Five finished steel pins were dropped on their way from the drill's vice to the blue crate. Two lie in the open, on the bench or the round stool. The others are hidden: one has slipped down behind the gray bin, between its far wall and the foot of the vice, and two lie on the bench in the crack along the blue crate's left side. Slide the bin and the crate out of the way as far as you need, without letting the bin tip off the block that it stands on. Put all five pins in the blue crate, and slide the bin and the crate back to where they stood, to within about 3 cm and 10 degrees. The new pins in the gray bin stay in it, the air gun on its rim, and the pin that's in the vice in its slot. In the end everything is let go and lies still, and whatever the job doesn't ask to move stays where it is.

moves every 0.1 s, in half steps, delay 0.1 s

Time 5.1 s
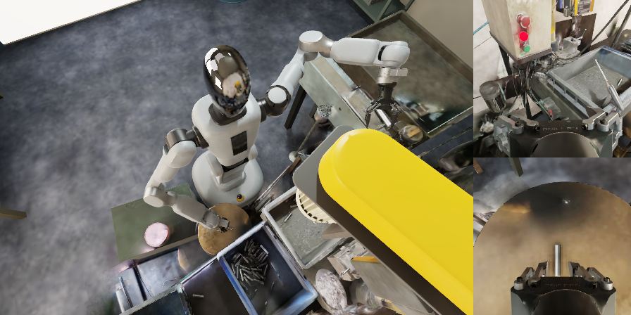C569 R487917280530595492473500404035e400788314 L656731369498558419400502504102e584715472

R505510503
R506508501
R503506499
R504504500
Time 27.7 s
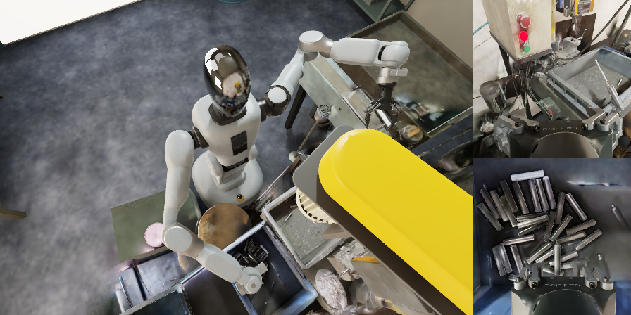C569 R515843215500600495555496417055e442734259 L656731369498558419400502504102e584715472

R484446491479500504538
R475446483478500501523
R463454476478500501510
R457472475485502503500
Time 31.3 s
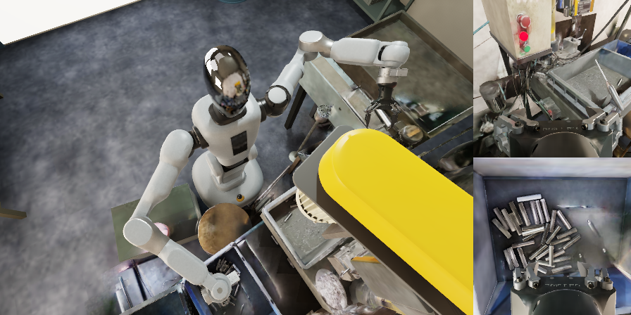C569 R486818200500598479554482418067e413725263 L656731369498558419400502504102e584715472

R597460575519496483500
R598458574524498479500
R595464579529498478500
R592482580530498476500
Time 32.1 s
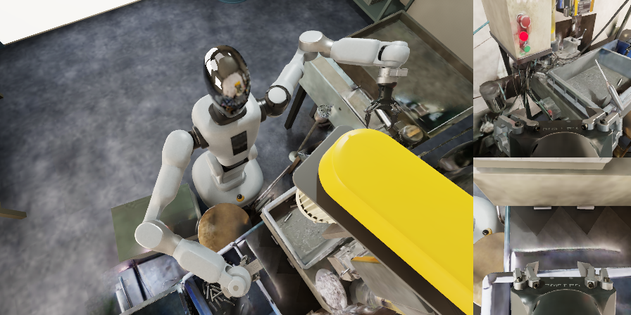C569 R524811232528595513554496416067e423732261 L656731369498558419400502504102e584715472

R571570576514496487500
R567582572512496488500
R565586568513496486500
R555584560514498487500
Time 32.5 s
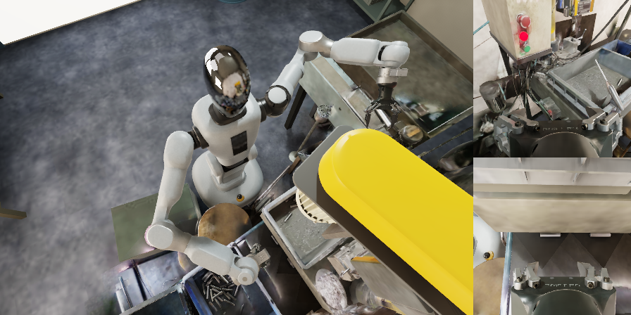C569 R539825247537590523556498417067e429743262 L656731369498558419400502504102e584715472

R548582549513500489500
R540568535512500488500
R530558527511500490500
R520540514507502492500
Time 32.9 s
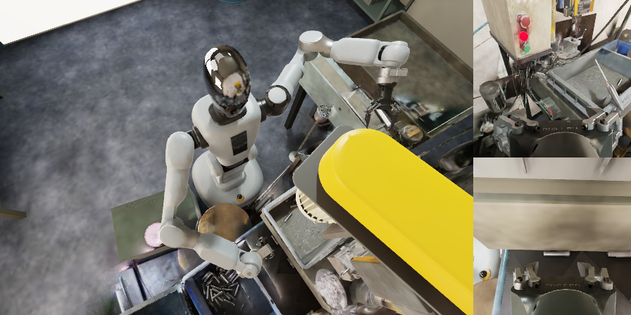C569 R549840256544584531557499418067e435754265 L656731369498558419400502504102e584715472

R515528511505502496500
R507512504
R503502502
hold
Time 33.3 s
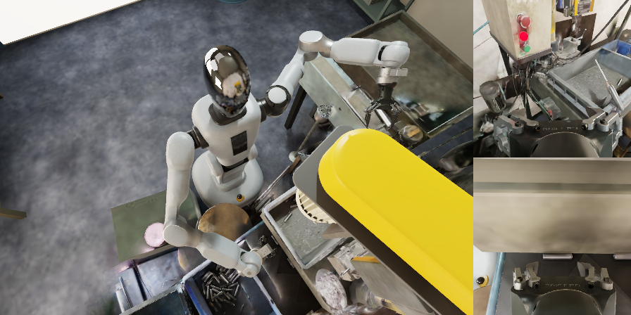C569 R551845257546582532557500418067e437757267 L656731369498558419400502504102e584715472

hold
R509508505
R513516510
R512520512
R507518509
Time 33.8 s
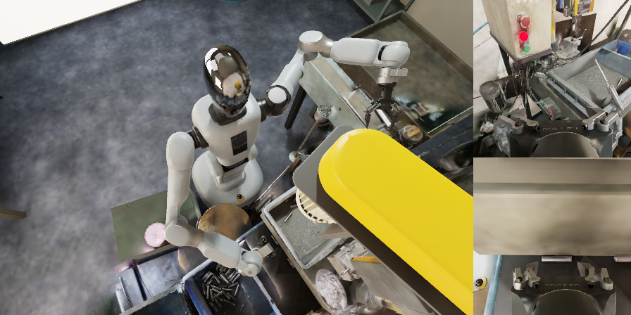C569 R553847258547582532557500418067e438758267 L656731369498558419400502504102e584715472

R506516506
R506512506
R504512505
R504512505
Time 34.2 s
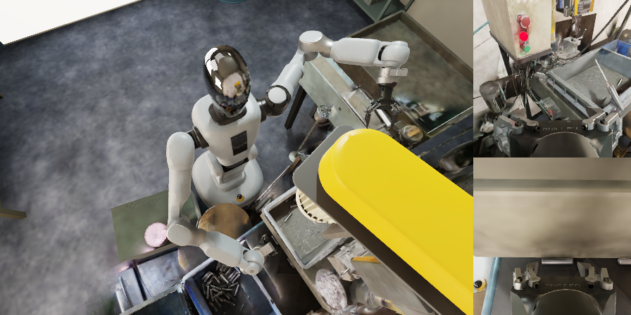C569 R554849259547582532557500418067e440760268 L656731369498558419400502504102e584715472

R504512505
R504510505
R501506503
R499504502
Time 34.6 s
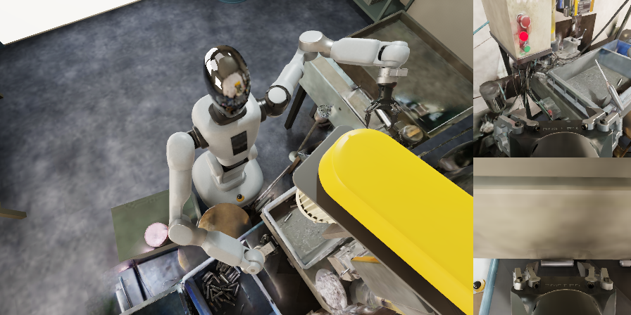C569 R555851260547582532557500418067e441760268 L656731369498558419400502504102e584715472

hold
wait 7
R500500500500500500460
R500500500500500500460
R500500500500500500460
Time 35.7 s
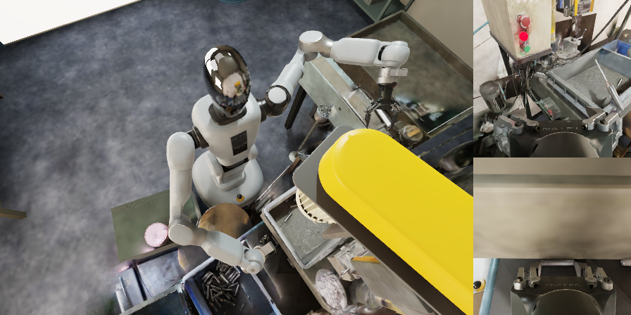C569 R555851260547582532557500418056e441760268 L656731369498558419400502504102e584715472

R500500500500500500460
R500500500500500500460
R495486497
R490472494
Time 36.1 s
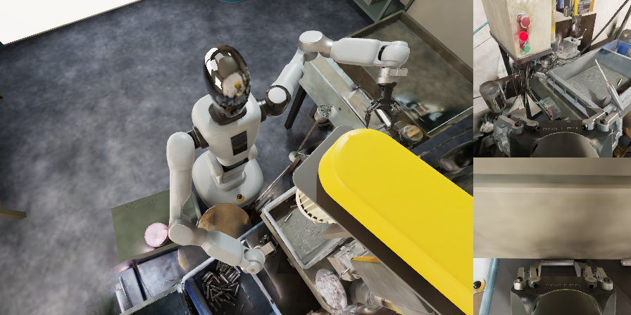C569 R555851260547582533557500418057e441760268 L656731369498558419400502504102e584715472

R478442482
R472418472
R463402460
R455396455
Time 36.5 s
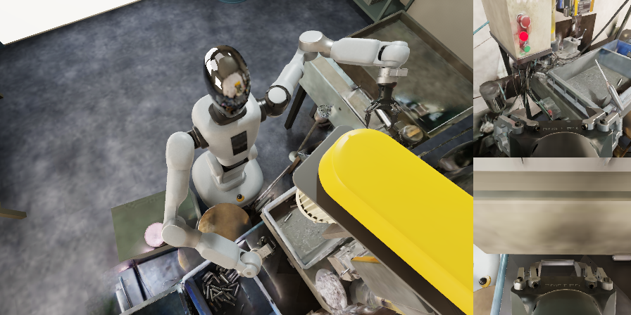C569 R549840257546582533557501418057e435755266 L656731369498558419400502504102e584715472

R447400448e450464494
R443408443e453468498
R437418438
R432424430
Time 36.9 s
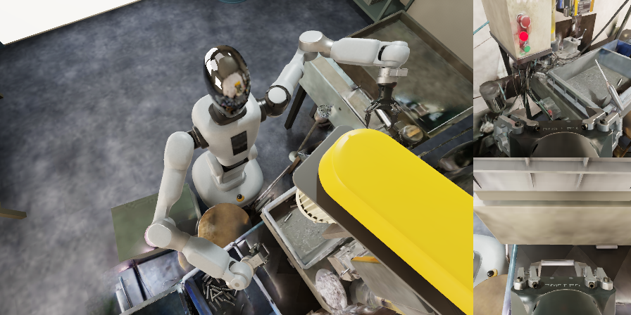C569 R538822247546582533557501418057e425748265 L656731369498558419400502504102e584715472

R428434425
R424444423
R419462420
R415478416
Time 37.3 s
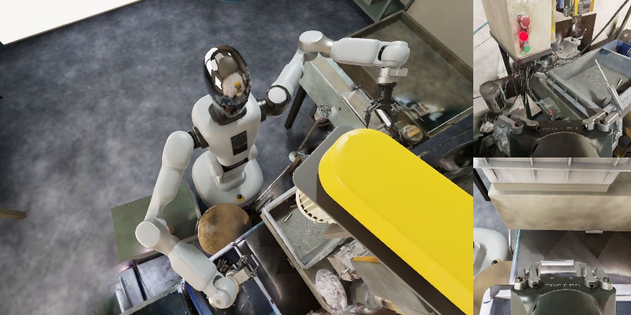C569 R522811234546582533558501418057e419741264 L656731369498558419400502504102e584715472

R422520424
R431554432
R441586450499502502490
R450600459e527520497
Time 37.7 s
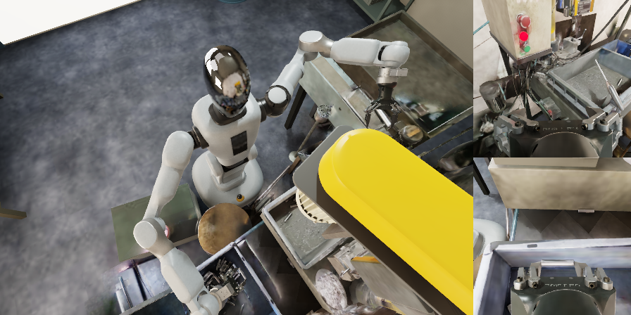C569 R507817219547582532557499418057e418741265 L656731369498558419400502504102e584715472

R464596470e534522497
R468590472
R477574480
R480564483
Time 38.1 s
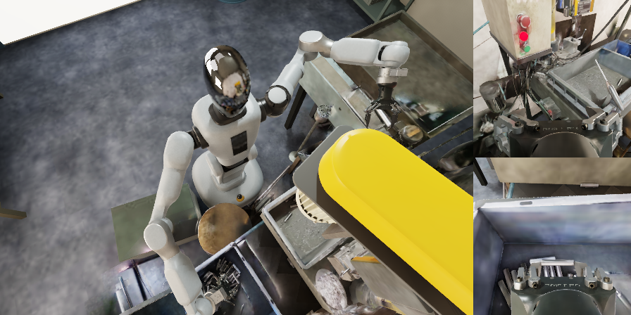C569 R501835213546583532558499418057e425746264 L656731369498558419400502504102e584715472

R486544487
R491532492
R494514494
R498504496
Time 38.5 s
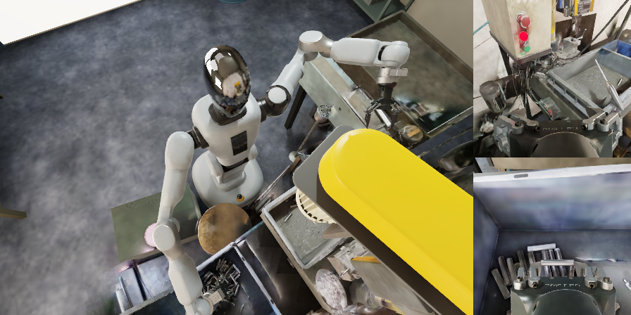C569 R498844211546583532557500418057e431750264 L656731369498558419400502504102e584715472

hold
hold
hold
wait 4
R500496500498500499514
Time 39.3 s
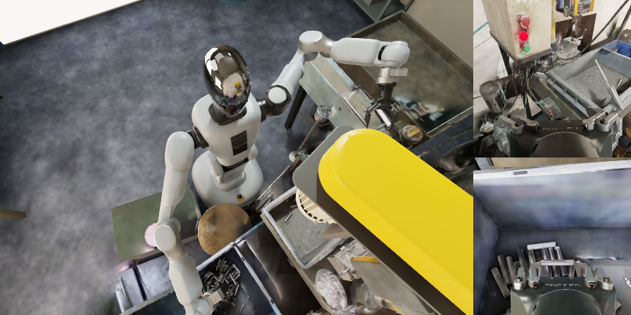C569 R498844211546583532557500418057e431750264 L656731369498558419400502504102e584715472

R500496500498500499511
R505484499500502500509
R513472498
R526442495497502498500
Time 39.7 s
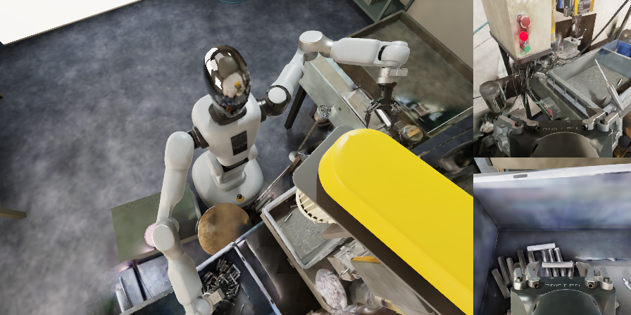C569 R498842211547583531556499417066e429749264 L656731369498558419400502504102e584715472

R535420495
R547400495495502497500
R558394497495502497500e484448488
R569396501e502450485
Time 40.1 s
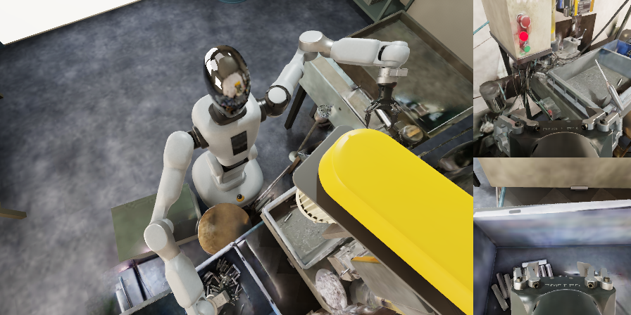C569 R506826210548583528554497416066e426743263 L656731369498558419400502504102e584715472

R573406506
R592432517498498499500
R607452523497500498500
R613490529491504495500
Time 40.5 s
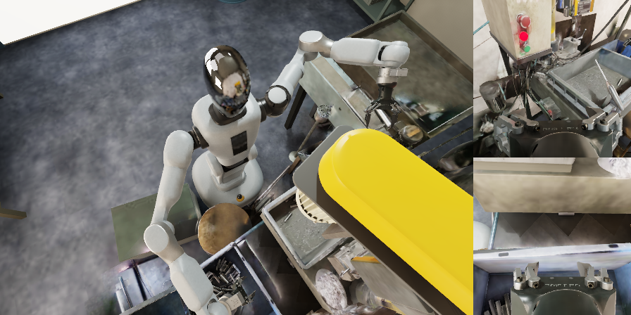C569 R522810211549583526554495416066e429736260 L656731369498558419400502504102e584715472

R611518528486508492500
R602550536485510494500
R596564542483510493500
R590574544486508492500
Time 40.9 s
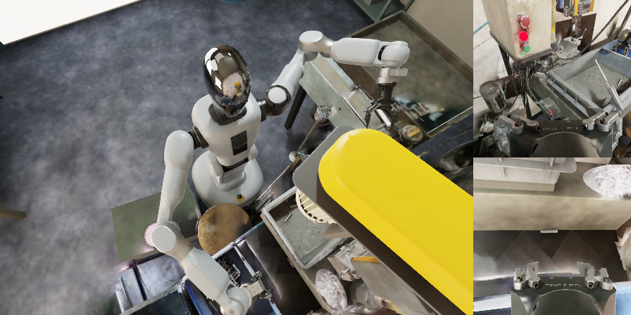C569 R544814215555583513546483413066e435739261 L656731369498558419400502504102e584715472

R583580544491506495500
R579586544504498500500
R575590542513490505500e607550519
R557582526518488508500e629538525
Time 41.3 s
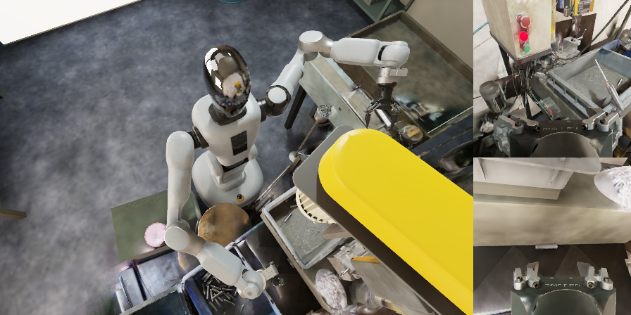C569 R562829223557582510546479414066e446748263 L656731369498558419400502504102e584715472

R543572521524488510500
R525554505520492509500
R513538498516494509500
R500524496506502506500
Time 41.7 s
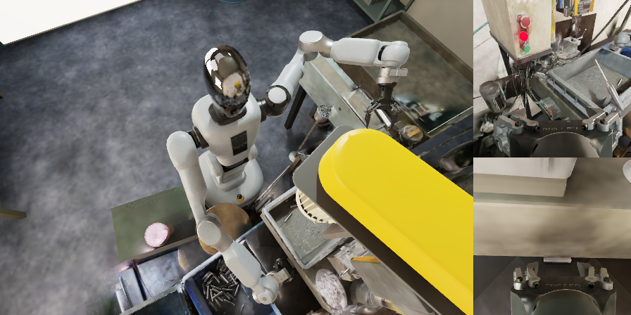C569 R571842229550582528556494417066e474752270 L656731369498558419400502504102e584715472

R495512493
R494504494
hold
hold
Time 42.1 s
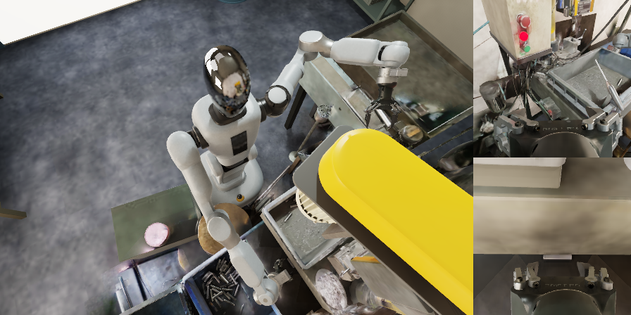C569 R571844229549582529555496417066e481751273 L656731369498558419400502504102e584715472

hold
R505514503496504500500
R510522506493506500500
R509526517494502499500
R511518516496502500500
R506516510
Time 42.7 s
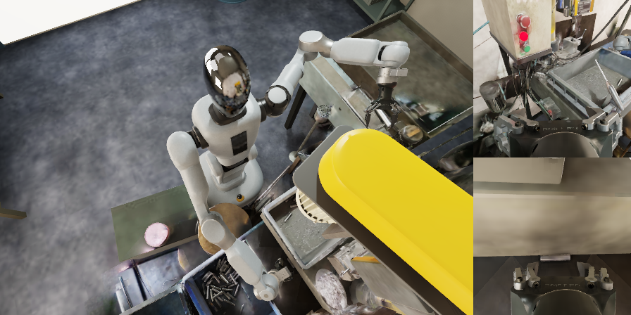C569 R572847229550583523551492414066e476753271 L656731369498558419400502504102e584715472

R507514509
R506514506
R504514505
R504512505
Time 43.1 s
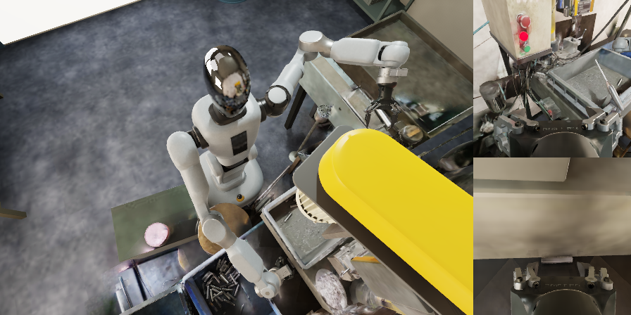C569 R574849230550583522551492414066e477754272 L656731369498558419400502504102e584715472

R504512505
R502510504
R501506503
R499504502
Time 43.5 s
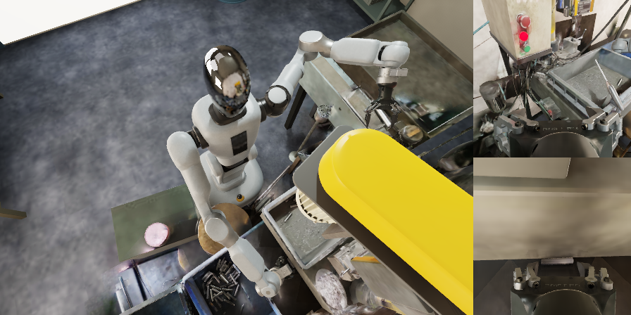C569 R574851230550584522551492414066e479755273 L656731369498558419400502504102e584715472

hold
hold
hold
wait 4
R502500501498500499460
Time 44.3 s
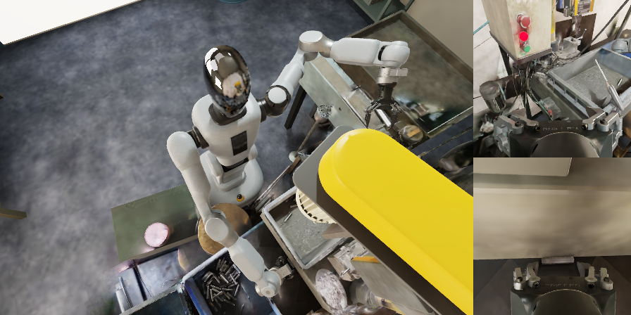C569 R574851230550584522551492414066e479755273 L656731369498558419400502504102e584715472

R502500501500500500460
R499502502500500500460
R497502501500500500460
R497502501500500500460
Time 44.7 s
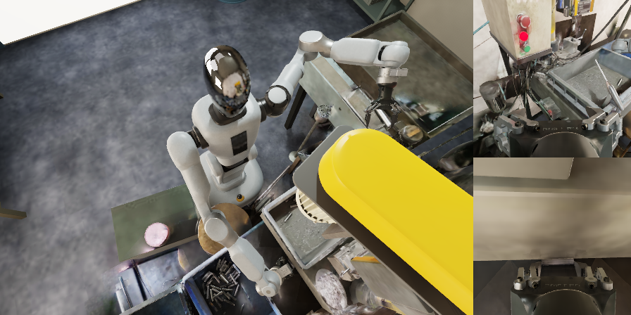C569 R575851231551583522551491415057e478755273 L656731369498558419400502504102e584715472

hold
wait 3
R487490495
R475478488
R454448475
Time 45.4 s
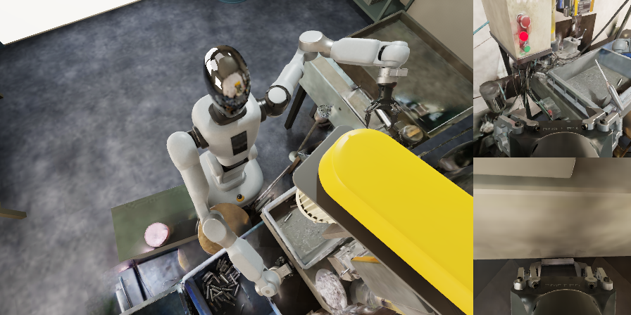C569 R573850230550584522551492414057e474755272 L656731369498558419400502504102e584715472

R446422469
R436404463
R431400464
R427400462
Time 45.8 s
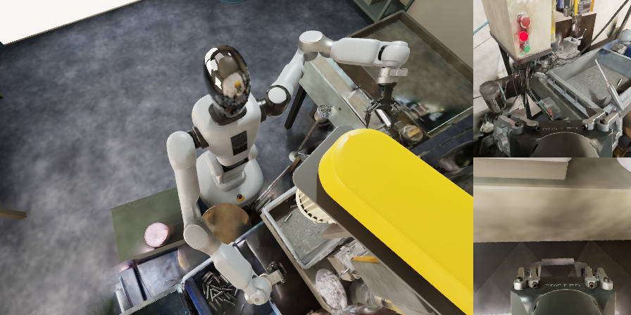C569 R560837224550584522551492414057e458750265 L656731369498558419400502504102e584715472

R427398462
R423402464
R420406462
R408424463
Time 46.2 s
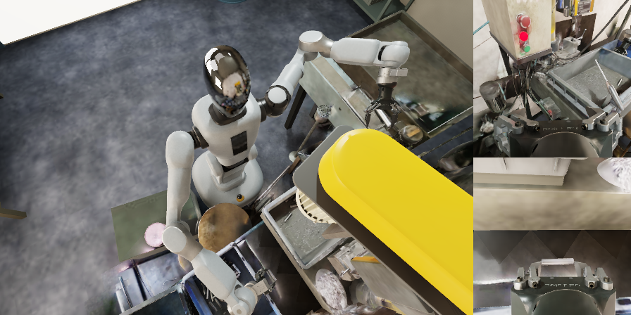C569 R543819217550584522551492415057e441742261 L656731369498558419400502504102e584715472

R399438462501500498490
R394482468e435496508
R396518472
R414568496
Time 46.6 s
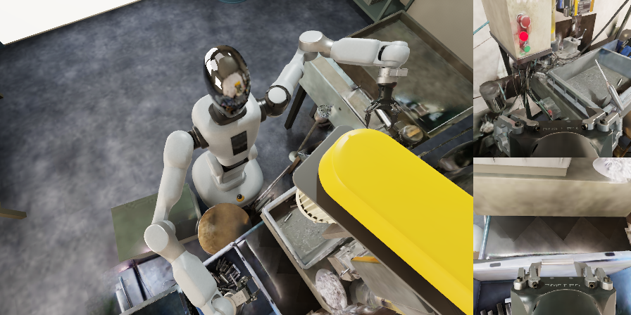C569 R522812211550584523552492415057e428739262 L656731369498558419400502504102e584715472

R433596512
R456604523
R465600524
R478582522
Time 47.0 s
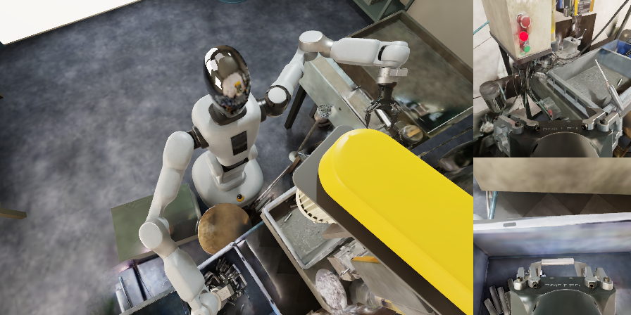C569 R509831213550583523552492415057e420745265 L656731369498558419400502504102e584715472

R483568518
R491546511
R496532507
R501514503
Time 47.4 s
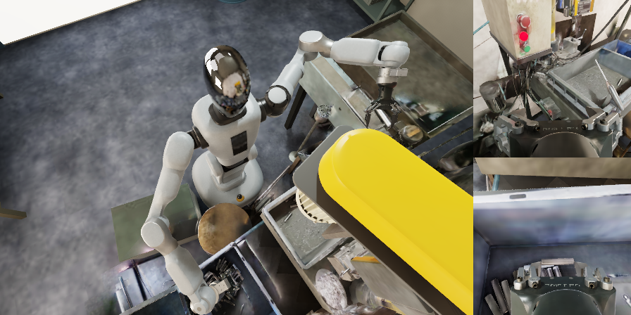C569 R506844216550584523551493415057e419750267 L656731369498558419400502504102e584715472

hold
R502496497
R502496497
R502496497
R502496497
R502496497
R502496497
hold
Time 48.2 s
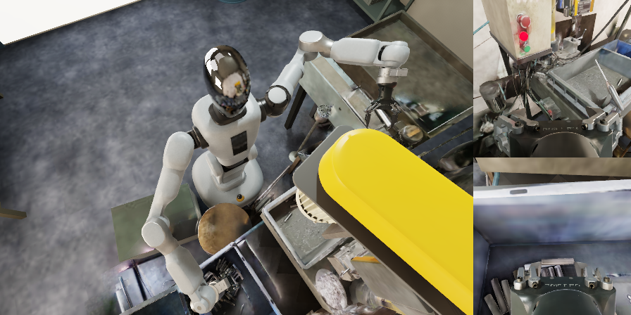C569 R506845217550584523551493415057e419751267 L656731369498558419400502504102e584715472

hold
hold
R502498501500500500540
R502496501500500500540
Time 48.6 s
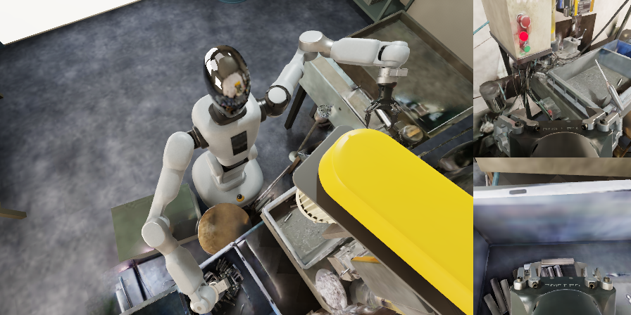C569 R506845216550584523551493415059e420751267 L656731369498558419400502504102e584715472

R504480498500498500538
R505466496500498500519
R523442497498496499506
R536426505498494499500
